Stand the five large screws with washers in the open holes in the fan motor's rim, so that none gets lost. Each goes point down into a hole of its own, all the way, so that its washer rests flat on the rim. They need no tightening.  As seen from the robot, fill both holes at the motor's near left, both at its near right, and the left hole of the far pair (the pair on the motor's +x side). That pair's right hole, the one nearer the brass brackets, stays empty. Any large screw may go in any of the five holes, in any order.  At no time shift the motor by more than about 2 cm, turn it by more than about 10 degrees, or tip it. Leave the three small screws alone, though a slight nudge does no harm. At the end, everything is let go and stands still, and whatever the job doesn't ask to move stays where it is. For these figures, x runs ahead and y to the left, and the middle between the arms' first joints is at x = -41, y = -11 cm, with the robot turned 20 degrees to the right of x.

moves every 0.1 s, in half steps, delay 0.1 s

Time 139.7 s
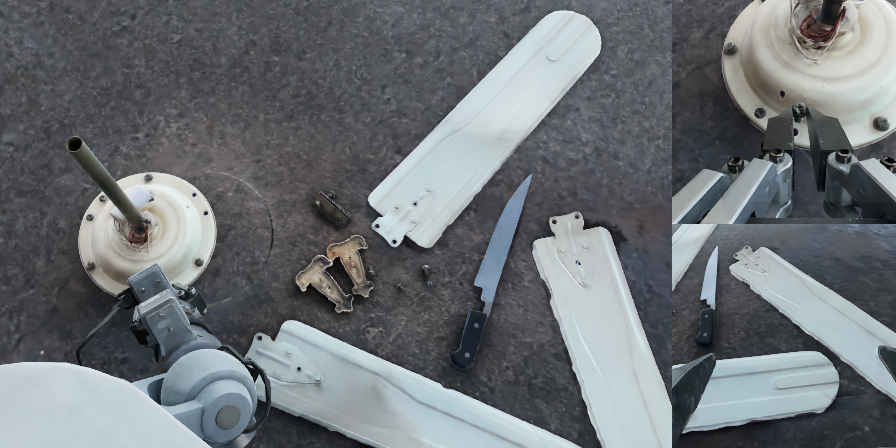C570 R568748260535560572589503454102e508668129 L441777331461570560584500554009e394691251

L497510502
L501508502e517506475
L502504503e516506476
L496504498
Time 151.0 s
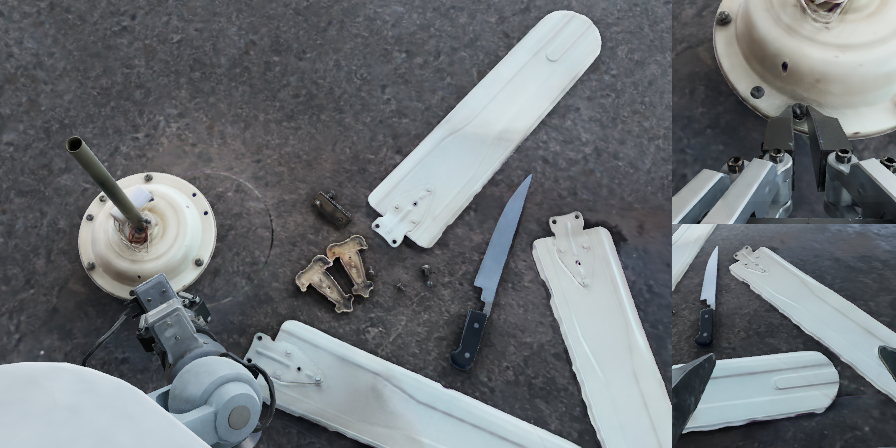C570 R568748260535560572589503454102e508668129 L441785331460569560584501555009e401694243

hold
hold
L500500500500500500514
L500500500500500500508
L502494499500500500505
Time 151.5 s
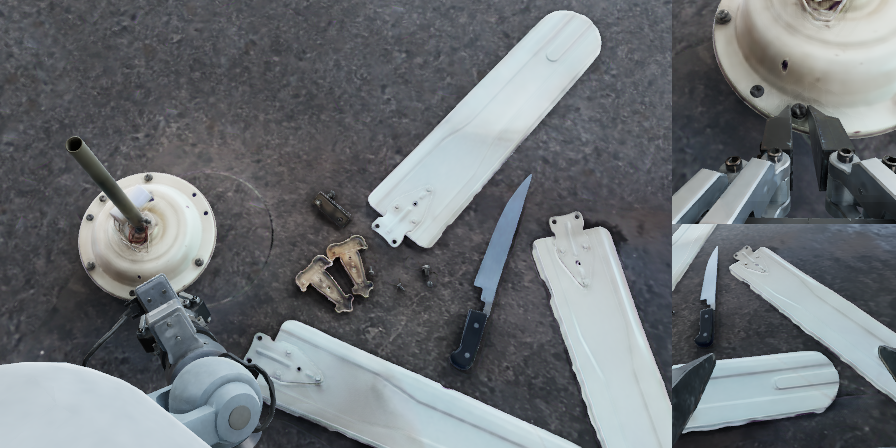C570 R568748260535560572589503454102e508668129 L441785331460569560584501555011e402694243

L502486499
L503476498
L501472494
L511470507489504493500
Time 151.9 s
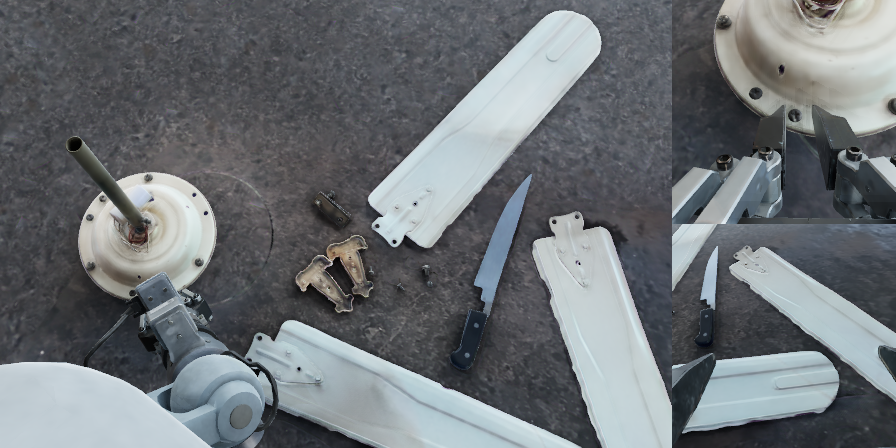C570 R568748260535560572589503454102e508668129 L442782331460570560583500555017e401694243

L523468521478506488500
L542468540479506485500
L562482541480506484500
L559490536484504486500
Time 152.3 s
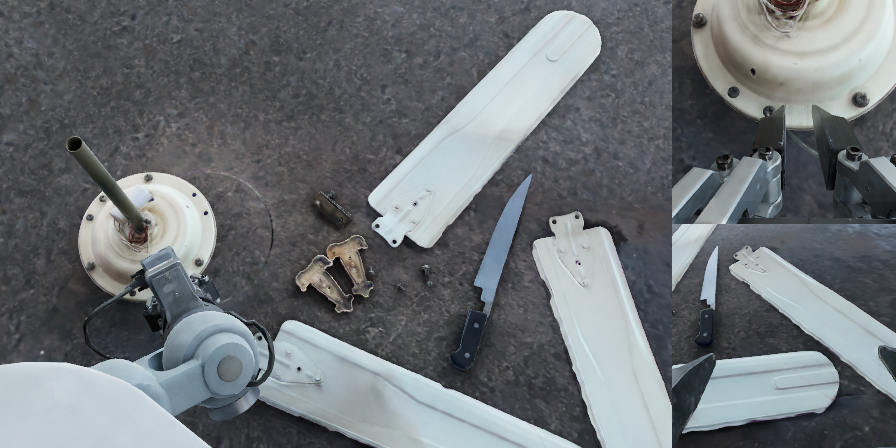C570 R568748260535560572589503454102e508668129 L449779333469582549586502551017e400694247

L557494530484504489500e537522529
L563500524481506488500e542522533
L562502522483506487500
L558502520481506488500
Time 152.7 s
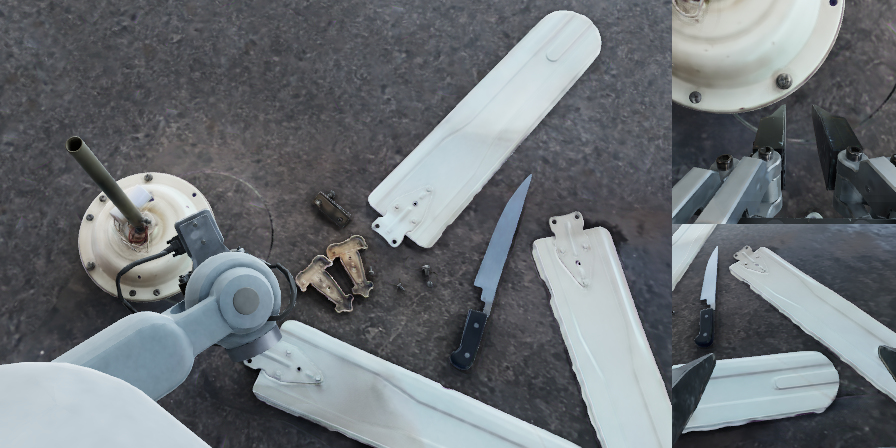C570 R568748260535560572589503454102e508668129 L462779338479590538588501547017e407698254

L563506517477506486500
L559504519481504488500
L557504518481504488500
L565508513477506486500e531506563
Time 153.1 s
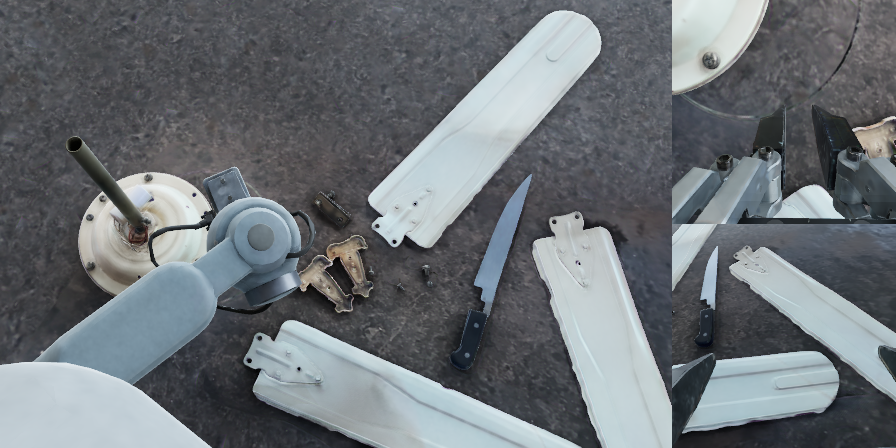C570 R568748260535560572589503454102e508668129 L473781340488596525590500543017e414701261

L555504515482504490500e520500565
L551504517483506492500
L562510508478506488500
L554508511481504488500
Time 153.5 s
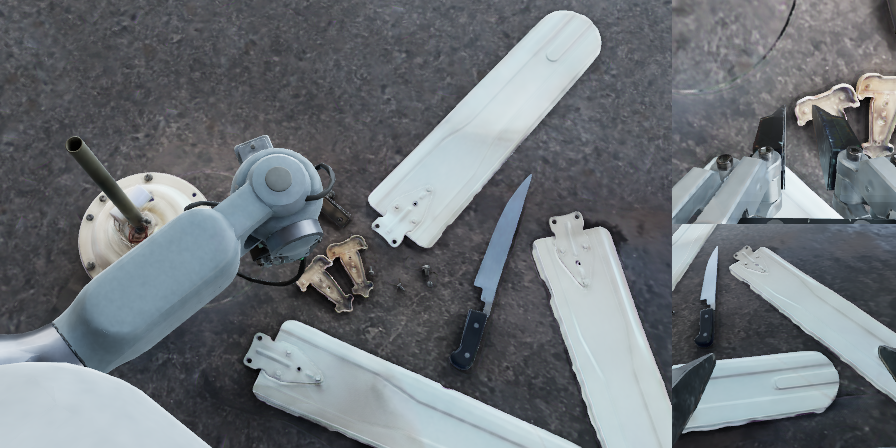C570 R568748260535560572589503454102e508668129 L489783342500600508592497539017e421702274

L554508511481504488500e518488569
L562510508477506486500e518482581
L548508517482506490500
L553510509481506488500
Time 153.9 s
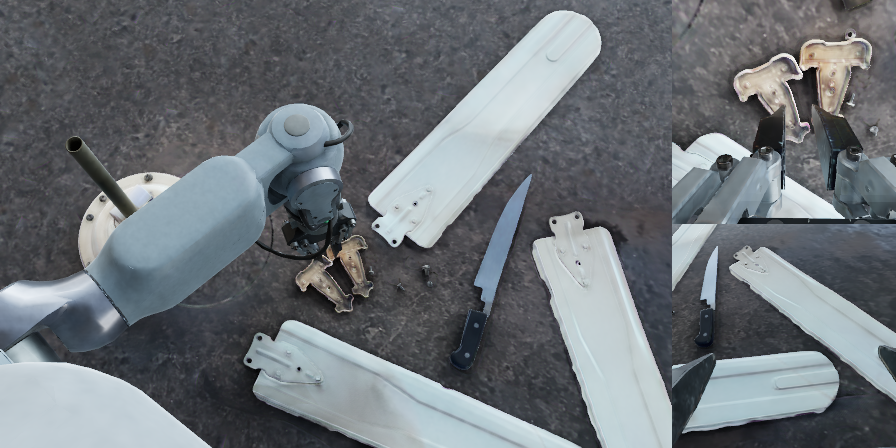C570 R568748260535560572589503454102e508668129 L502784343510599492593493536017e428701287

L563512503474506486500e540480567
L548508505481504488500e523476566
L536510515483506492500
L552512503475508487500
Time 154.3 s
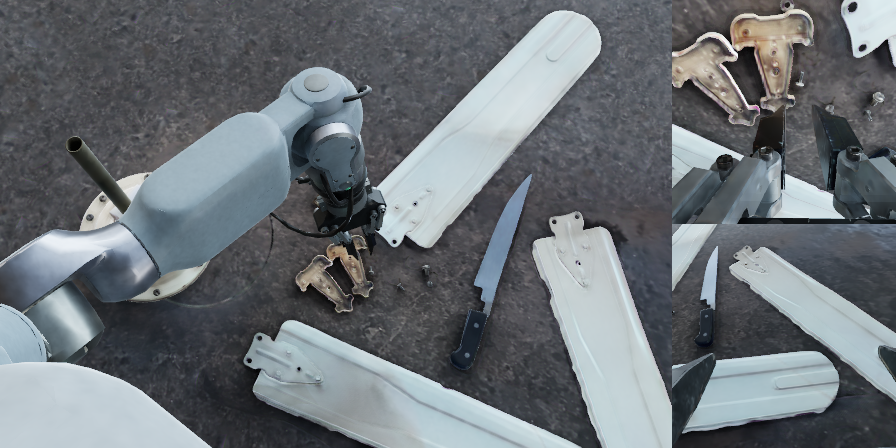C570 R568748260535560572589503454102e508668129 L514785343520595476594489534017e436697298

L557510504475508487500e562466565
L550510504478508488500e559458567
L532514506485508495500
L527514502487508499500
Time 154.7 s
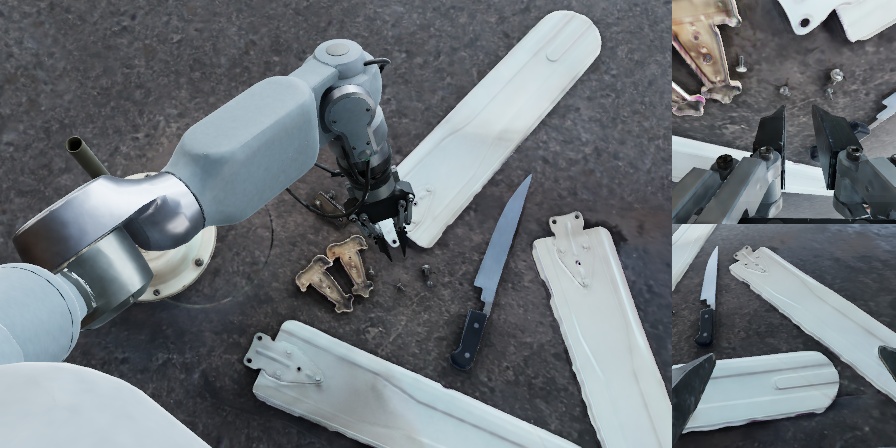C570 R568748260535560572589503454102e508668129 L525787343527587460594485529017e447691309

L531510497497508502500
L509514511507510512500
L517510501514510515500
L522508498521510518500
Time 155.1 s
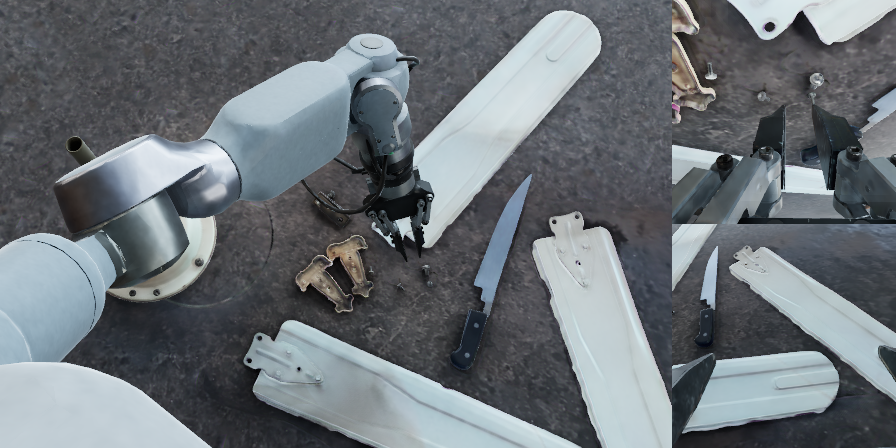C570 R568748260535560572589503454102e508668129 L531789343522588458596488525017e456685316

L517502496514506510500
L514500496514506510500e501488513
L506506501520506516500e502484518
L506502501516508511500
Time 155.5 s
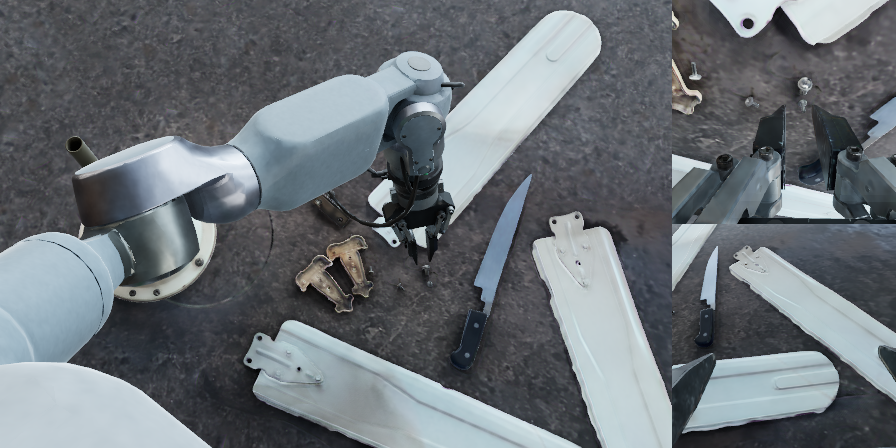C570 R568748260535560572589503454102e508668129 L534790343511594467598496521017e459684316

L508504497509506506500
L507508500509504506500
L508508497505502504500
L503510498e506488510
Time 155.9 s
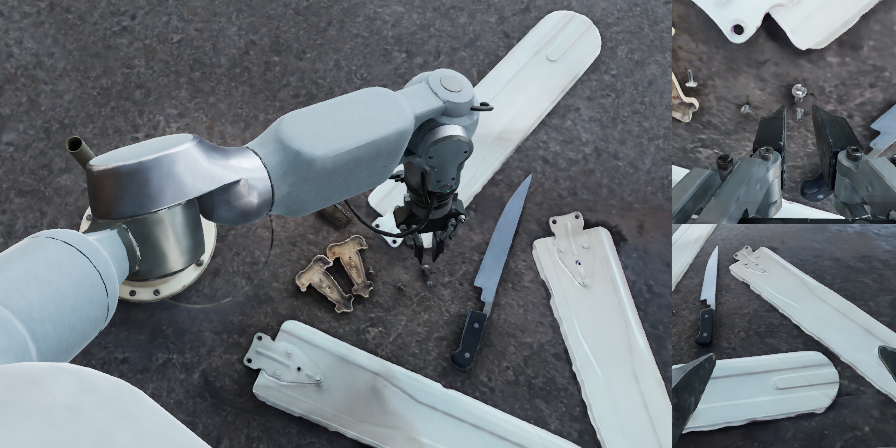C570 R568748260535560572589503454102e508668129 L535791343505596474598499517017e461682317

L498508501e501488513
L491504508
L494502506
L497500502
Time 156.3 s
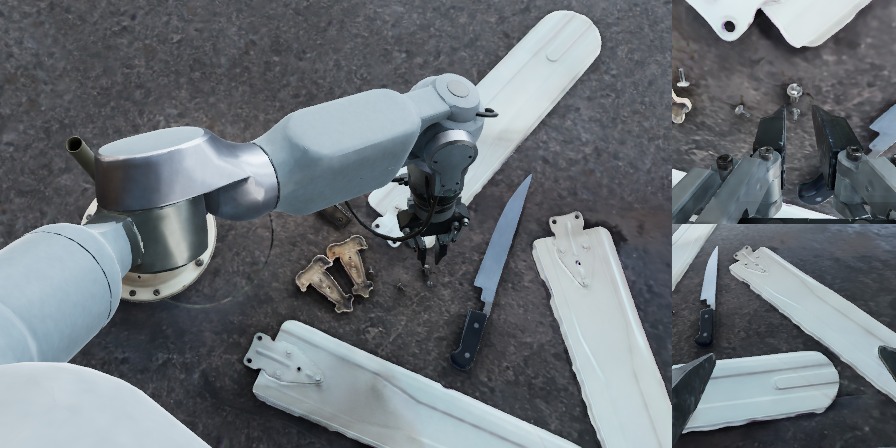C570 R568748260535560572589503454102e508668129 L536792342505597474599500517017e462681318

hold
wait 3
L499506498500500500505
L499514498500500500505
L496518498
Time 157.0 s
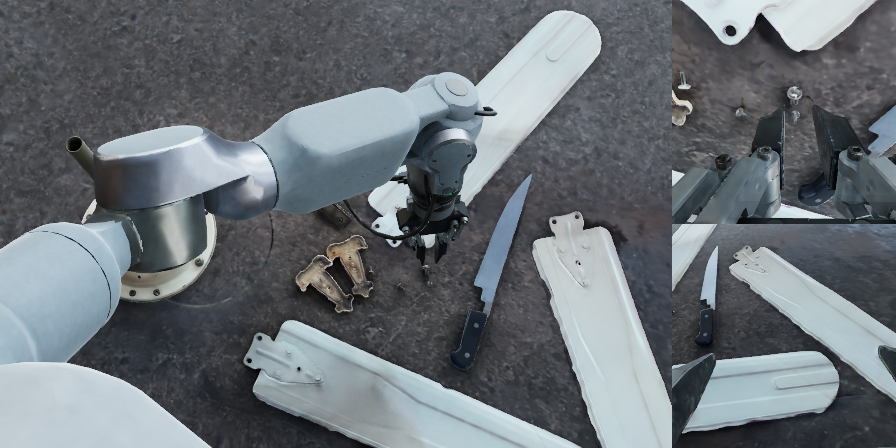C570 R568748260535560572589503454102e508668129 L536793343505597475599499517019e462681318

L498514497
L499512498
L499514498e510490505
L500510500e510490508
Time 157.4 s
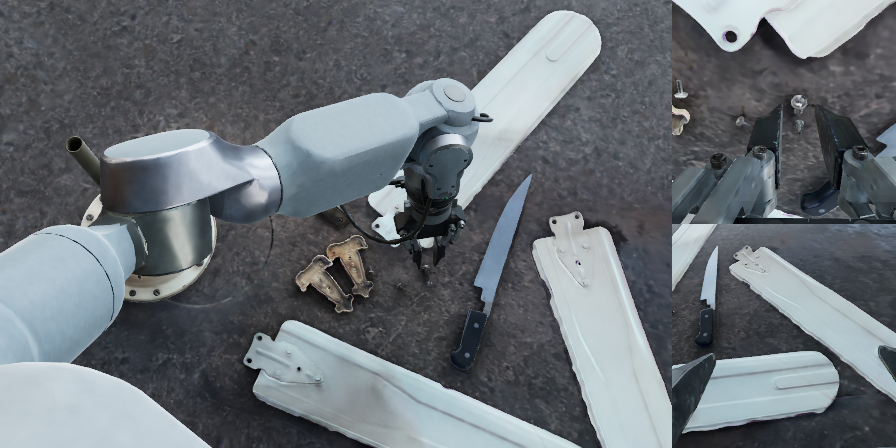C570 R568748260535560572589503454102e508668129 L535795343505597475598499517021e463681318

L497508507
L500508504
L502506499
L503504501
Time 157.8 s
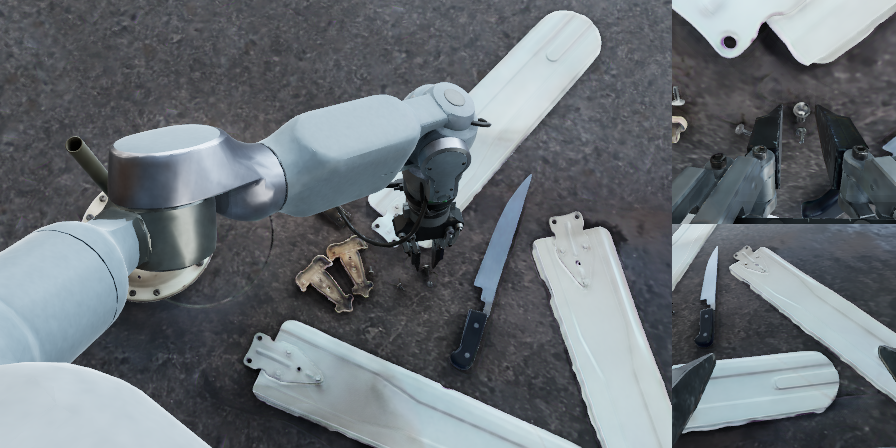C570 R568748260535560572589503454102e508668129 L535797343505597474598500517021e465680318

hold
hold
hold
hold
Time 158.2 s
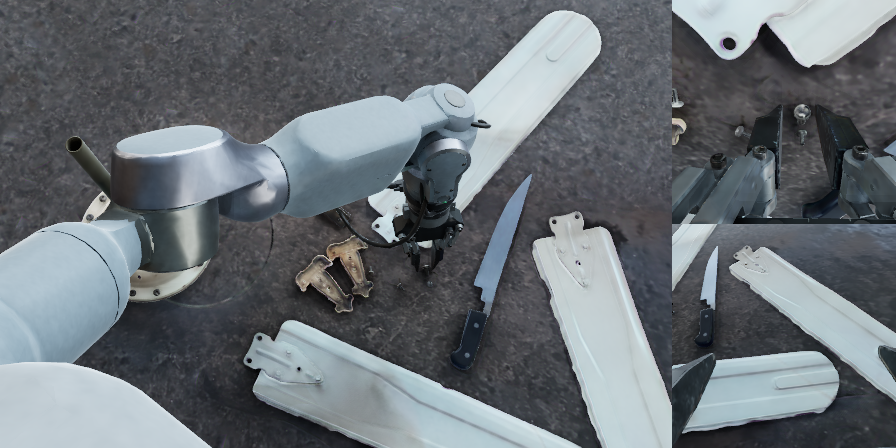C570 R568748260535560572589503454102e508668129 L535798343505597474598500517021e465680318

hold
hold
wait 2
L500500500500500500479
L500500500500500500479
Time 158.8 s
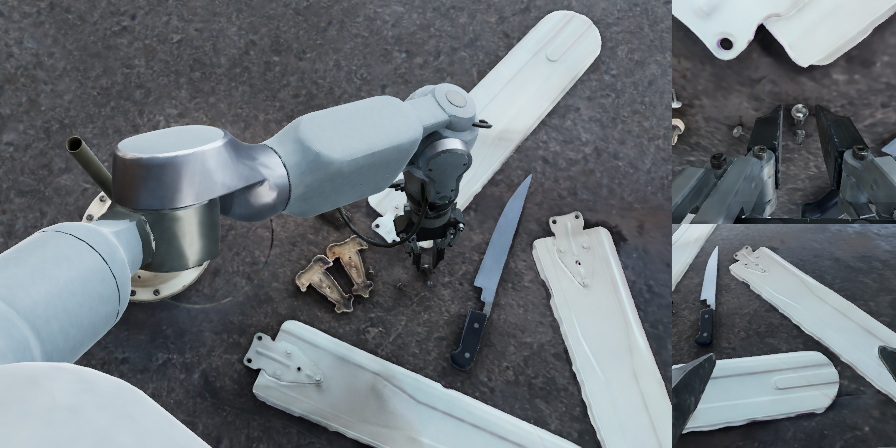C570 R568748260535560572589503454102e508668129 L535798343505597475599500517017e466680318

L500500500500500500488
L500500500500500500491
L500500500500500500491
L500500500500500500491
L500494500
L500490500
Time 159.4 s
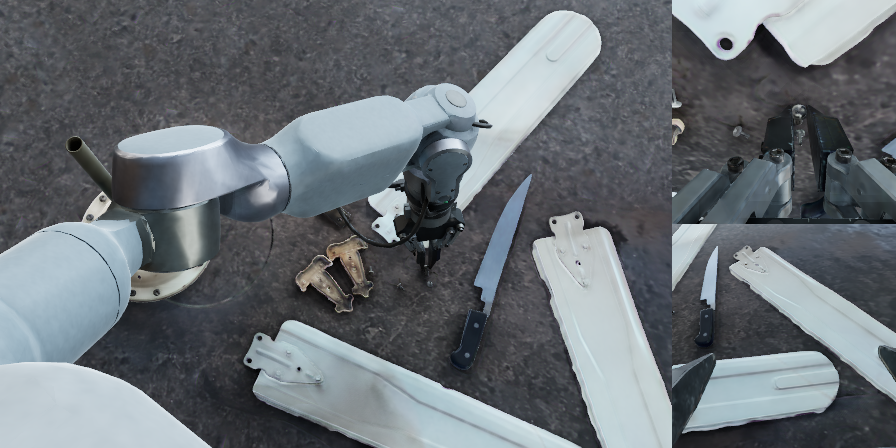C570 R568748260535560572589503454102e508668129 L536798343505597475599500517009e465680318

L499482498
L497478499
L484476512511494502491
L470474524523490507491
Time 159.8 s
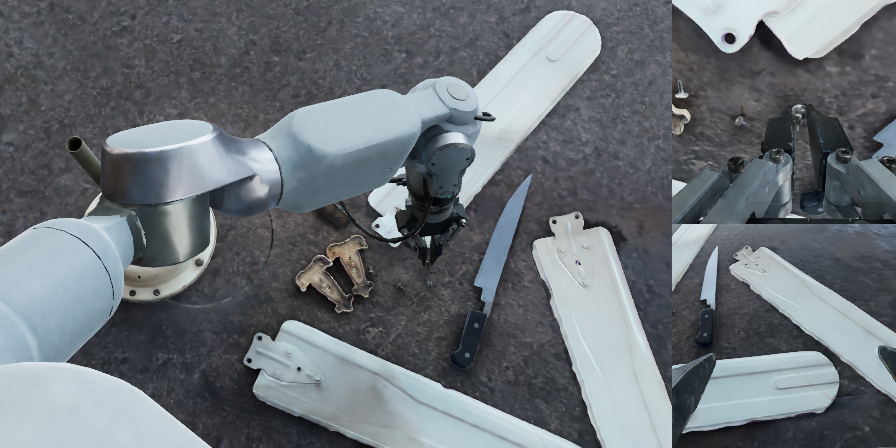C570 R568748260535560572589503454102e508668129 L535794344505597477598500518009e461680320

L454478524526490507491
L449480520524492504491
L450488515519494504491e434496511
L446488513519492504491
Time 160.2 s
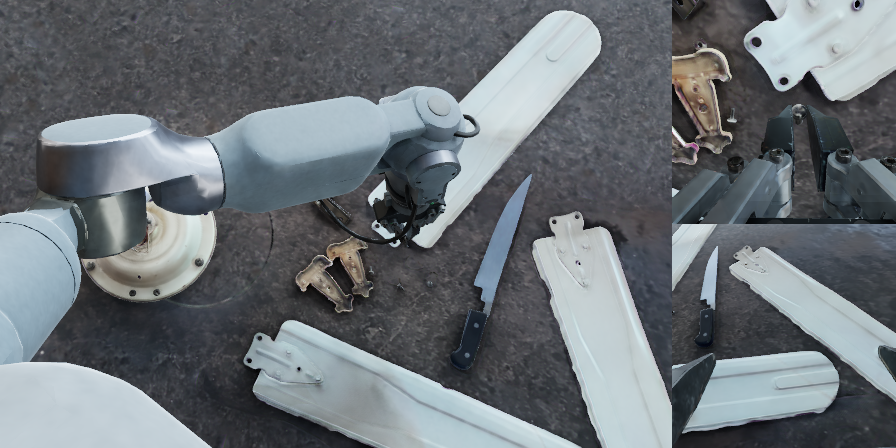C570 R568748260535560572589503454102e508668129 L526789352501600495596500527009e447681322

L442486513522492505491
L439486512519492504491
L438486506519492504491
L434484508522492505491
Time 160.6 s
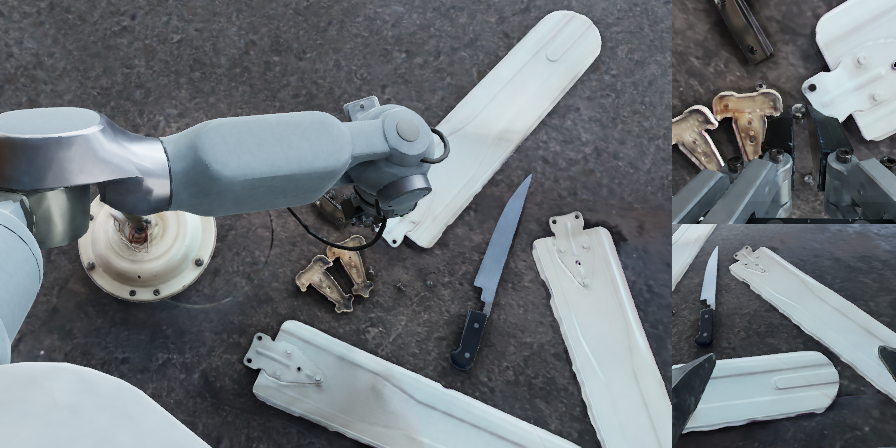C570 R568748260535560572589503454102e508668129 L514786357498599511594498534009e435679323

L436488503520494506491
L434488501520494506491
L431486503522492505491
L432486501520492506491
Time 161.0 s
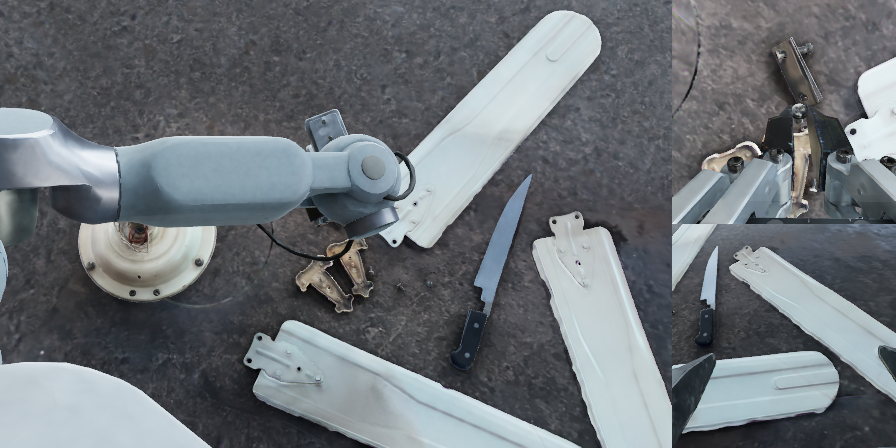C570 R568748260535560572589503454102e508668129 L501783360493596528592496539009e424678322

L432486498520492506491
L431486499522492505491
L428488498519492504491
L429490496520492506491
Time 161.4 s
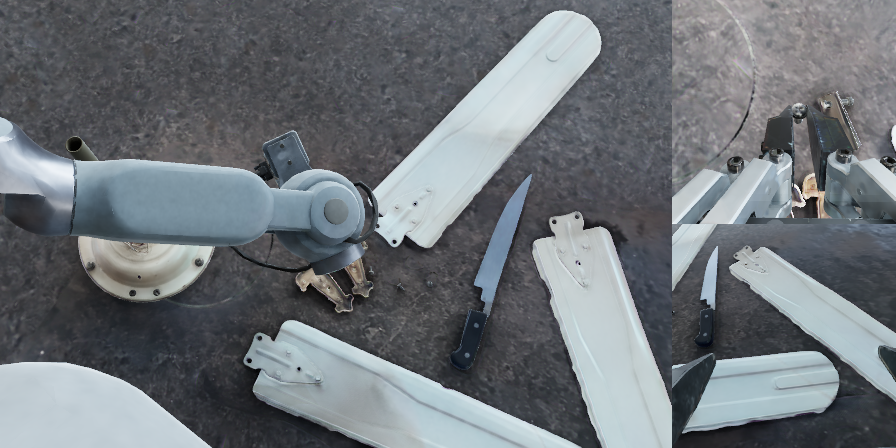C570 R568748260535560572589503454102e508668129 L487779363487589544589491544010e415676321

L426488499524490508491e461510468
L442494491518492505491e468518464
L443498489518490505491
L436490500524488508491
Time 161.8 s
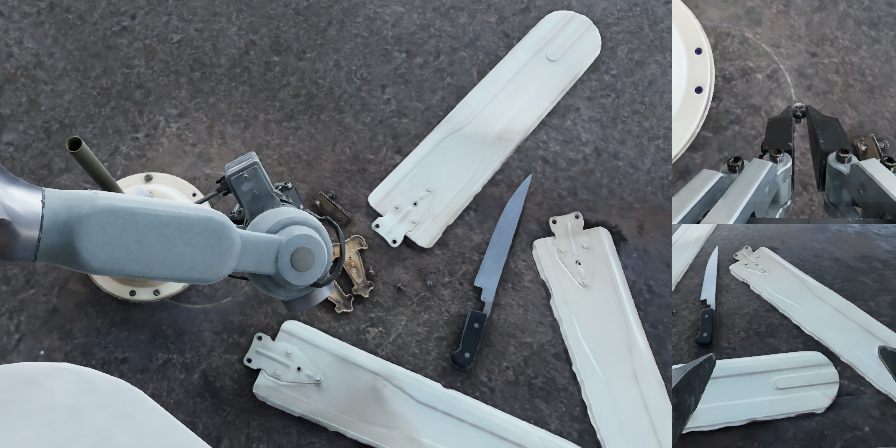C570 R568748260535560572589503454102e508668129 L474776364480580557587487548010e408678316

L434496497523488509491e480524458
L438498496521490510491e481538441
L444506490515486509491
L451506493512484511491
